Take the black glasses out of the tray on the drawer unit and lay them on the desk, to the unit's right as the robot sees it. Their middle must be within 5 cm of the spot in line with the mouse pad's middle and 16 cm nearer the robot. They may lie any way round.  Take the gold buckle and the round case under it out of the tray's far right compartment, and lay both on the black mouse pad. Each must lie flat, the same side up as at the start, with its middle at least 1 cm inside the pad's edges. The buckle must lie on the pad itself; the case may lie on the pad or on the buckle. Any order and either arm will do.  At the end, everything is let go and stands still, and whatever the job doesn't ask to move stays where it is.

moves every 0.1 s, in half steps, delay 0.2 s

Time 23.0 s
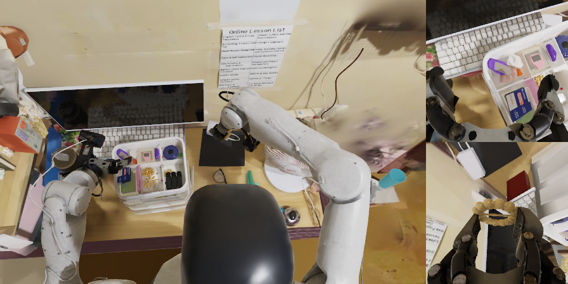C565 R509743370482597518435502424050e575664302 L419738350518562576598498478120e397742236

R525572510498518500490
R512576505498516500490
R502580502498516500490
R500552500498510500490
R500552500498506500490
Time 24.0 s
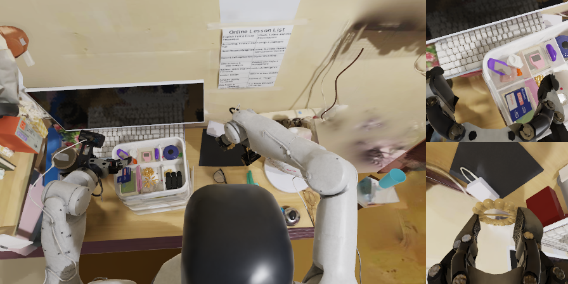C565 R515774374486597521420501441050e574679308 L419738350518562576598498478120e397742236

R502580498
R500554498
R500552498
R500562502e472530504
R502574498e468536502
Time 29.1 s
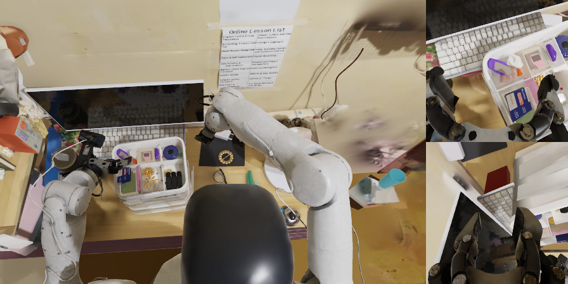C565 R493742365478597511464503407048e558658299 L419738350518562576598498478120e397742236

R437502482502476502500
R431502482502472500500
R433502482500474500500e465536508
R443502484500480500500e473538508
R449502487500482502500
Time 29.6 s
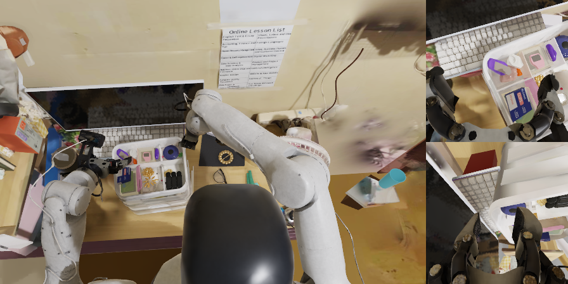C565 R478743360476597507487504401048e549663300 L419738350518562576598498478120e397742236

R455502485500484502500
R465500490500488502500
R478500495502492502500
R482500495502494500500
R482500495500494500500e496524506
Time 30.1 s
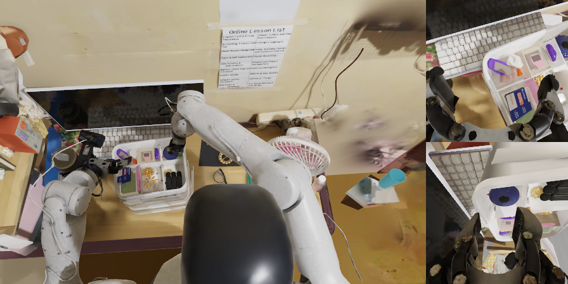C565 R468743357475597504500504400048e542670300 L419738350518562576598498478120e397742236

R480500495500494500500e495528508
R480500493498494504500
R486498495
R488498497500496500500
R488500495
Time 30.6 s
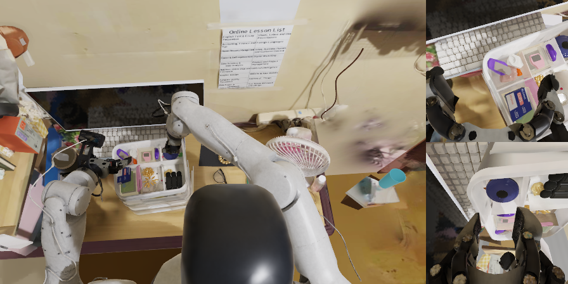C565 R464743356475597503506505400048e540674301 L419738350518562576598498478120e397742236

R486500495500496502500
R492498497e500514504
R496498500e504512504
R496498498
hold
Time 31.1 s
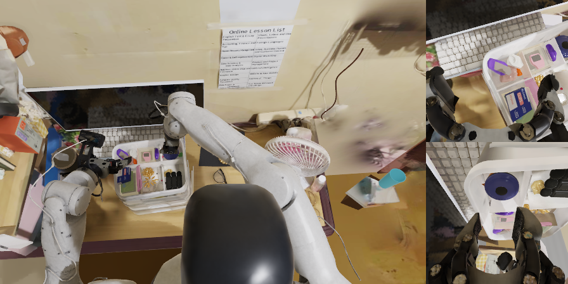C565 R463743356475597503509505401048e539676301 L419738350518562576598498478120e397742236

hold
hold
R502510500
R502520498
R502528498
R502528498
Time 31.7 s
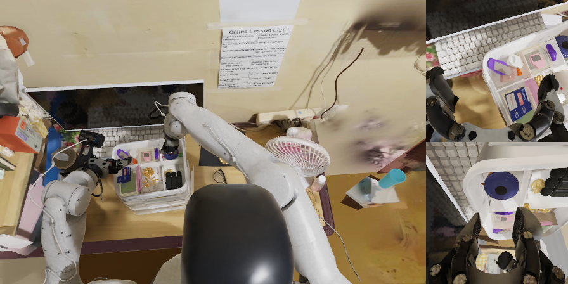C565 R462744356474597503508505400048e539676302 L419738350518562576598498478120e397742236

R502530500
R500528500
R500528500
R500526498
R500524498
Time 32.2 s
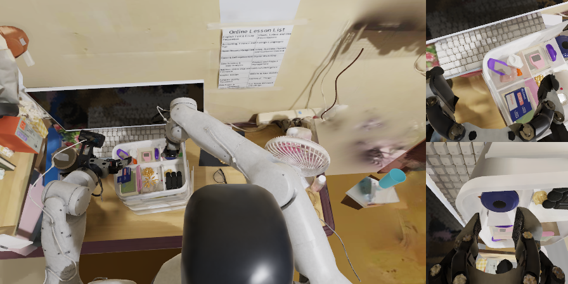C565 R463751356474597503508505400048e540679302 L419738350518562576598498478120e397742236

R500522498
R498522496
R498520496
R498514494
R498514494
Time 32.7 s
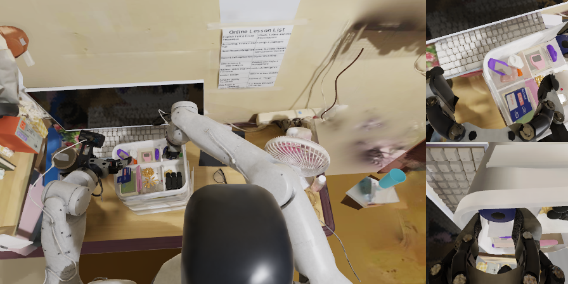C565 R463755356474597503508505400046e540681303 L419738350518562576598498478120e397742236

R500512494498500498460
R500512494498500498460
R500510496498498498460
R500510494500498500460
R500508494500500500460e496494498
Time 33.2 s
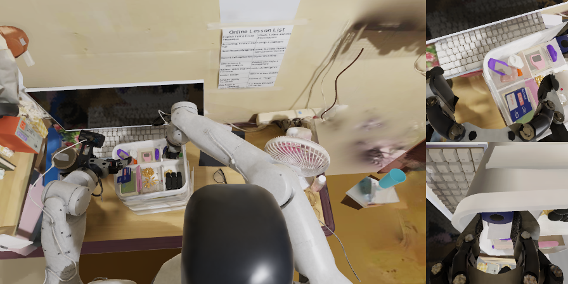C565 R463756356474597503508505400042e540681303 L419738350518562576598498478120e397742236

R500494494e494490496
R500480494
R498436498
R498398502
R496424506
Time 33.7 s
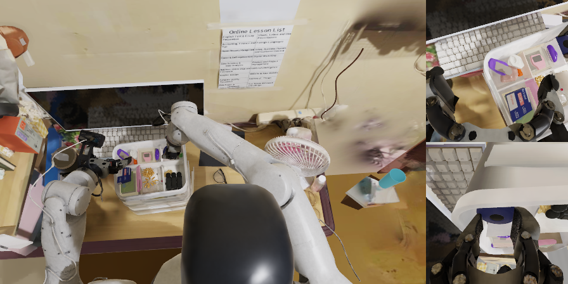C565 R463753355475597502508504400042e539679302 L419738350518562576598498478120e397742236

R496470504
hold
hold
R528498508500512500490
R557498516498524500490
R547496517500516500490
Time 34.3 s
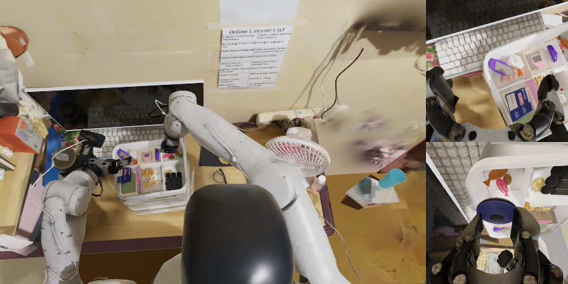C565 R463742356474597503506505400042e541674301 L419738350518562576598498478120e397742236

R547496515500516500490
R557498516498524500490
R569496522500526500490
R567498522500526500490e560488506
R569498520498528500490e560490504
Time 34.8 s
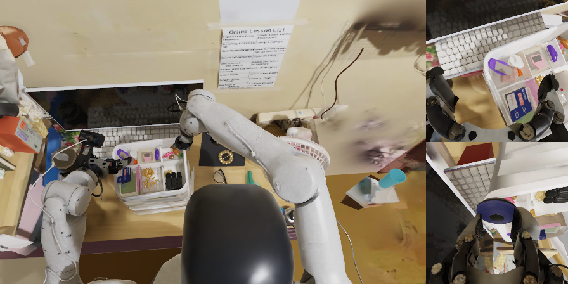C565 R476742360475597507487504401042e552668303 L419738350518562576598498478120e397742236

R563498518498526502490
R563496518500526502490
R569498520500528500490
R567498520500526500490
R565500520498530500490
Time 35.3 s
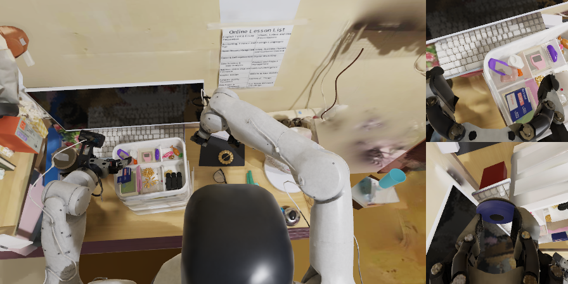C565 R492741365477597512463503407042e565665303 L419738350518562576598498478120e397742236

R569500522498536500490
R571514523498538500490
R567528522500536500490
R539524513500520500490
R522540507498514500490
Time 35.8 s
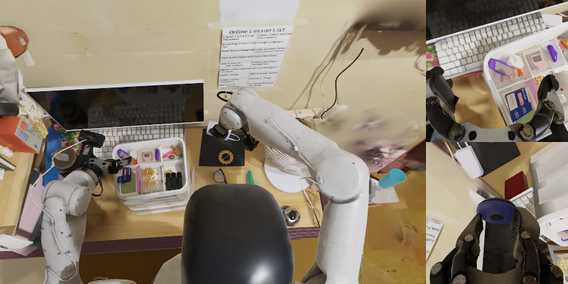C565 R509743370482597517437502422042e574664302 L419738350518562576598498478120e397742236

R513560509500516502490
R519578509498516500490
R514552505498510500490
R508552507498512500490
R501562508500516500490
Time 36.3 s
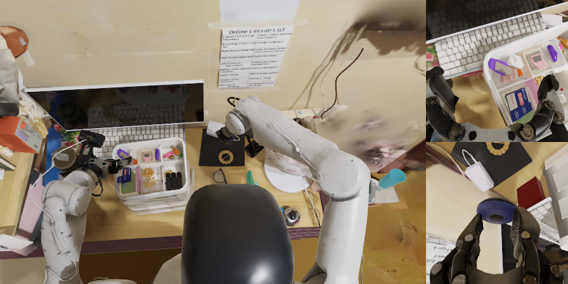C565 R514755372484597519427501432042e576669304 L419738350518562576598498478120e397742236

R502580504498518500490
R500556502498512500490
R502556502
R500564506
R502580502
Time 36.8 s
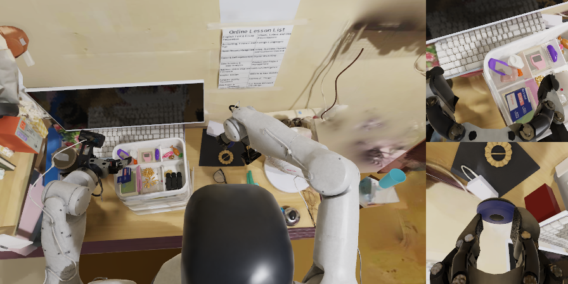C565 R514769374486597520419501441042e574676307 L419738350518562576598498478120e397742236

R502556500
R502556500
R502564506
R502580500
R502552500e478522503
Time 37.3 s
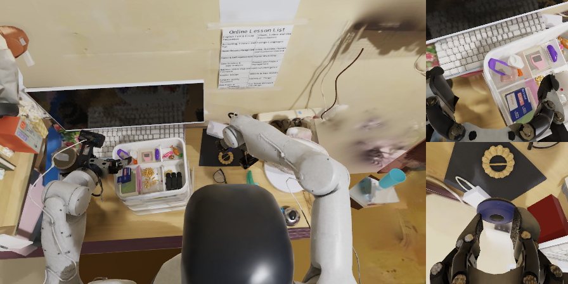C565 R514784375486597520419501441042e571685309 L419738350518562576598498478120e397742236

R502546500e476516500
R504546506
R504552502
R502536500
R502528502
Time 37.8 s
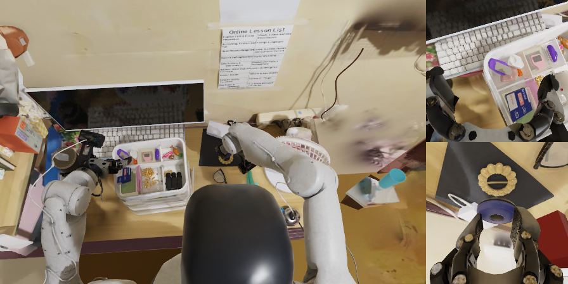C565 R514797375486597520419501441042e566692309 L419738350518562576598498478120e397742236

R502526502e480506499
R502526500e476504498
R504518504
R504514506
R500512500
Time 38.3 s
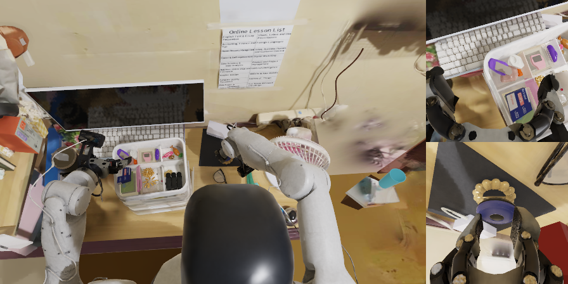C565 R514804374486597520419500441042e562696309 L419738350518562576598498478120e397742236

R502510500
R502510502
R502512502e480498499
R500512502e478498499
R506504506
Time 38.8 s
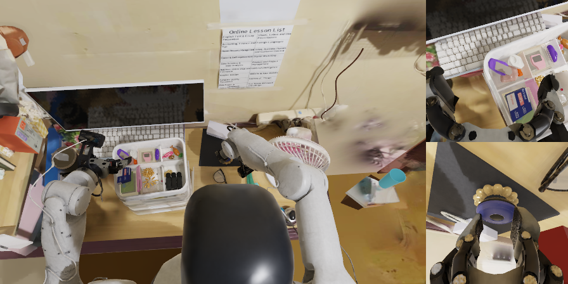C565 R514807374486597520419500441042e561698309 L419738350518562576598498478120e397742236

R504502504
hold
hold
R502502502502500500514
R502502502502500500512
R502502498500500500511
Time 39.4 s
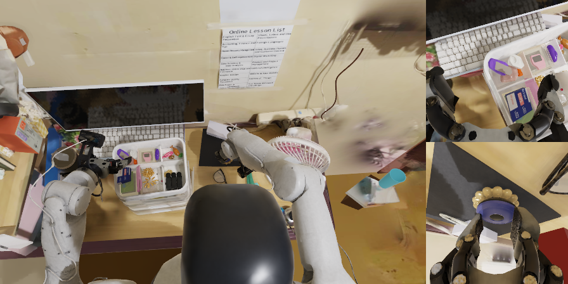C565 R514808375486597520419501441042e559697309 L419738350518562576598498478120e397742236

hold
hold
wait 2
R502474502
R502448502
R502416502
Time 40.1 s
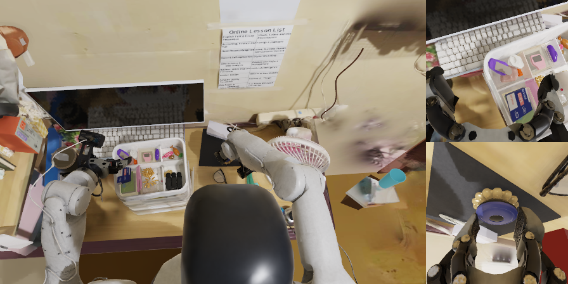C565 R514807374486597520419501441053e559696309 L419738350518562576598498478120e397742236

R502400498
R504398494
R507406490
R507426488
R505440492
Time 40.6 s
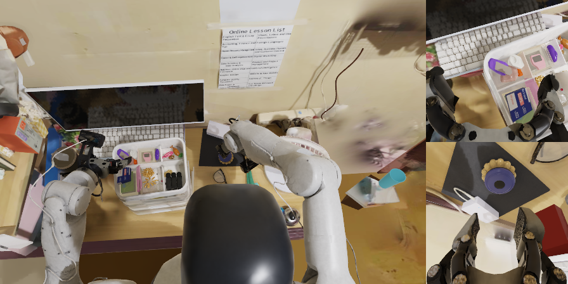C565 R516788373486597520419501441053e564681308 L419738350518562576598498478120e397742236

R502468496
R500486500
hold
hold
hold
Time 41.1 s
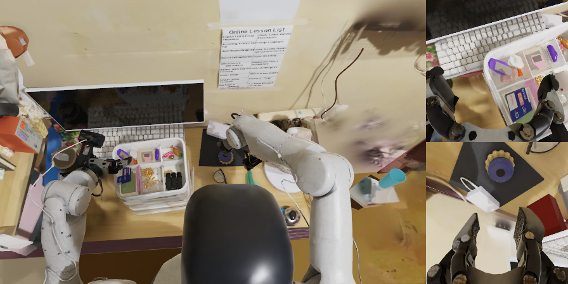C565 R517778372486597521419501441053e567672306 L419738350518562576598498478120e397742236

hold
hold
hold
hold
hold
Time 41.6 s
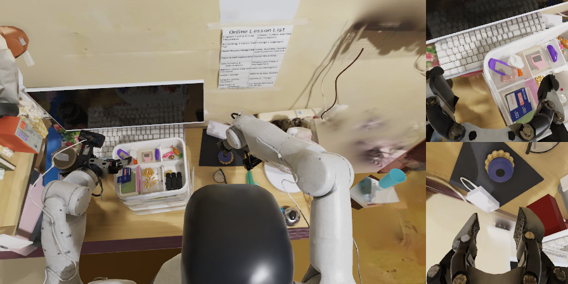C565 R516778372486597521419501441053e567672306 L419738350518562576598498478120e397742236

hold
hold
hold
hold
hold
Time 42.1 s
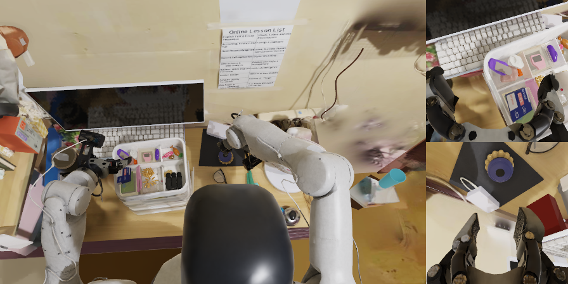C565 R516778372486597521419501441053e567672306 L419738350518562576598498478120e397742236

done
